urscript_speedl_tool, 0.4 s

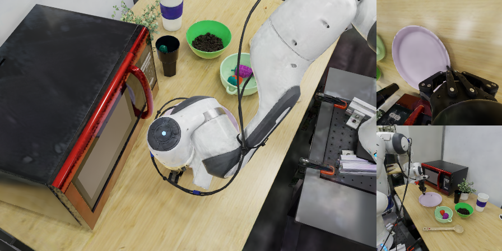R -12 945 467, 11 96 28, -35 30 -89, 5. Camera 972, 0 84 54, 100 0 0

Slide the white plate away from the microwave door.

speedl(in_tool([0.105, -0.044, 0.002, 0.00, 0.00, 0.00]), a=5)
rq_move(255)
